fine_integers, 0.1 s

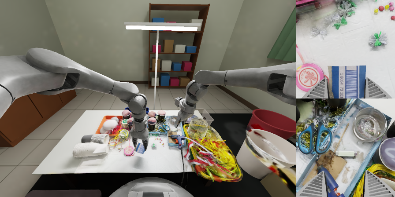R 589 -210 131, 25 2 -97, 47 -88 10, 66. L 444 71 74, -1 0 -100, -30 -95 0, 61. Base. Camera 35 25 673, 86 0 -50, 1 -100 1
58921,-21004,13054,29808,7686,3797,6559,44401,7103,7420,31028,-4788,-79,6149,0,0,0

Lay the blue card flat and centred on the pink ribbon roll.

58837,-21050,12899,29809,7685,3764,6738,44669,8595,7517,31012,-4782,-75,5224,-10,-24,-2
